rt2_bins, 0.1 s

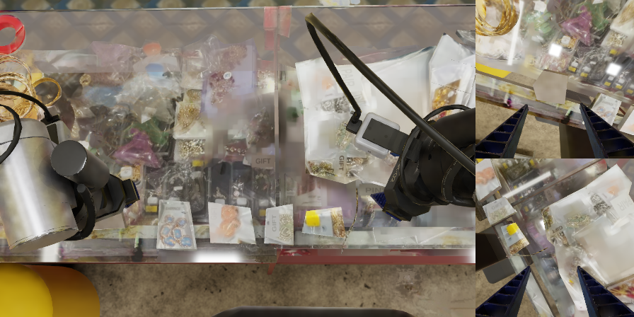R 326 -171 86, 15 34 -93, 89 -45 -2, 67. L 277 237 56, 8 3 -100, 35 -94 0, 74. Camera 154 4 893, 24 4 -97, 0 -100 -4

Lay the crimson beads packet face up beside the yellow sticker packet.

0 128 128 128 128 128 128 88 128 128 128 128 128 128 69
